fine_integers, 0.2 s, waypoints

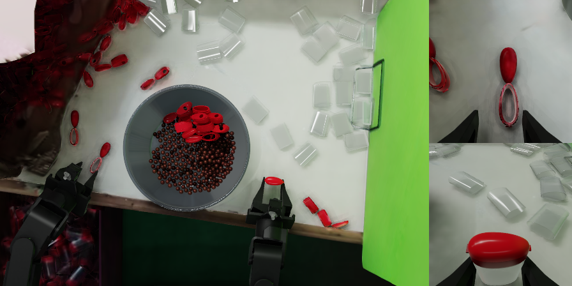R 540 -152 38, 91 -14 -39, -15 -99 2, 38. L 576 268 28, 63 -37 -69, -51 -86 -1, 37. Camera 563 -22 1298, 6 0 -100, -2 -100 0
54012,-15196,3840,25354,-1701,16792,3845,57632,26842,2818,26158,-7332,11302,3733

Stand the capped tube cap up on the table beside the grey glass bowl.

54041,-14967,3598,25394,-1762,16749,3343,57853,25483,3376,25823,-7386,11479,3808
